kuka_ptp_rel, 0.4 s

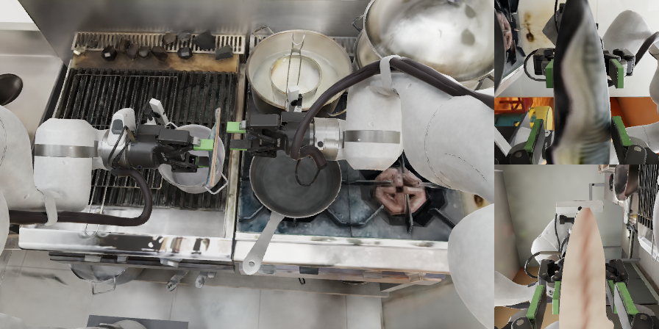R joints 16 12 -1 -137 103 98 -59, 440 72 287, 0 100 0, 0 0 -100, 63. L joints 0 6 12 -147 -81 85 63, 399 111 280, 1 -100 -2, 4 -2 100, 63. Camera 71 -7 928, 43 6 -90, 7 -100 -3

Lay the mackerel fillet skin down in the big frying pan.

R: GRIP(62.5)
L: PTP_REL {A1 -0.03, A2 -0.34, A3 0.03, A4 -0.19, A5 -0.04, A6 0.36, A7 -0.03}
L: GRIP(63.1)
